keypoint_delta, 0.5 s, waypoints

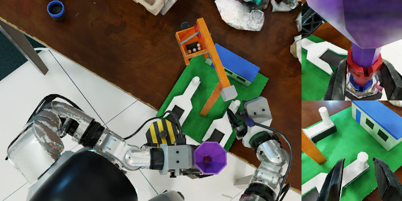R 213 922 206, -32 49 81, 93 2 36, 38. L 125 921 76, 96 27 0, 0 2 -100, 40. Camera 987, 0 97 24, 100 0 0

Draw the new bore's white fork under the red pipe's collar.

R501508509522503507486502492 L500500501500498540500499460
